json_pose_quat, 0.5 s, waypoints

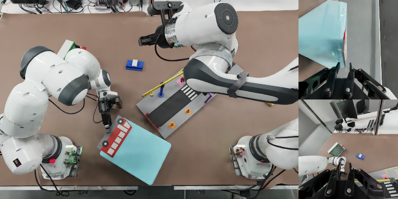R 359 39 478, 39 55 -74, 44 -82 -37, 30. L 81 246 101, -97 -22 1, 1 0 100, 34. Camera -80 21 1045, 34 1 -94, 0 -100 -1
{"right": {"position": [0.359, 0.039, 0.478], "rotation": [0.251, -0.917, -0.170, -0.259], "gripper": 0.030}, "left": {"position": [0.081, 0.246, 0.101], "rotation": [0.554, 0.552, -0.438, -0.443], "gripper": 0.034}}

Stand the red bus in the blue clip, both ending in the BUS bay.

{"right": {"position": [0.359, 0.040, 0.478], "rotation": [0.252, -0.917, -0.170, -0.259]}, "left": {"gripper": 0.000}}
